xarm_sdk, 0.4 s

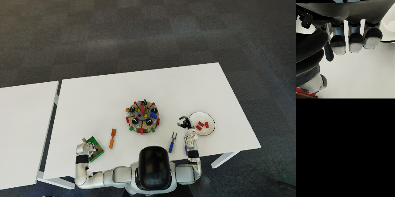R 367 -189 82, 41 74 -53, -84 53 9, 31, tips -13 -75 136, -14 -119 135, 2 -82 86, 16 -84 82, 28 -86 76. L 211 369 77, 60 -32 -73, -13 86 -49, 30, tips 15 75 136, 13 119 134, 17 82 84, 30 83 78, 44 87 71. Camera -136 10 1121, 56 0 -83, -2 -100 -2
right.set_servo_cartesian([366.5, -189.5, 82.2, 170.7, 57.5, -130.2])
right.set_gripper_position(347)
right.move_thumb(-12.8, -74.7, 136.1)
right.move_index(-13.8, -118.7, 134.6)
right.move_middle(1.6, -82.4, 85.8)
right.move_ring(15.6, -84.0, 81.7)
right.move_little(28.3, -86.4, 75.8)
left.set_servo_cartesian([210.5, 368.7, 77.1, -146.4, 28.4, -153.8])
left.set_gripper_position(333)
left.move_thumb(15.0, 75.1, 135.8)
left.move_index(12.6, 118.8, 134.2)
left.move_middle(17.0, 81.7, 84.4)
left.move_ring(30.2, 83.3, 78.3)
left.move_little(43.8, 86.8, 71.1)

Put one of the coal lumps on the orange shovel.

right.set_servo_cartesian([366.6, -189.6, 82.0, 170.6, 57.4, -130.3])
right.set_gripper_position(370)
right.move_thumb(-12.7, -75.1, 136.0)
right.move_index(-13.7, -118.2, 134.5)
right.move_middle(1.6, -82.4, 85.9)
right.move_ring(15.6, -84.0, 81.6)
left.set_servo_cartesian([204.2, 367.1, 48.1, -154.0, 22.3, -159.2])
left.set_gripper_position(310)
left.move_thumb(15.1, 75.5, 135.7)
left.move_index(12.7, 118.4, 134.1)
left.move_ring(30.1, 83.3, 78.2)
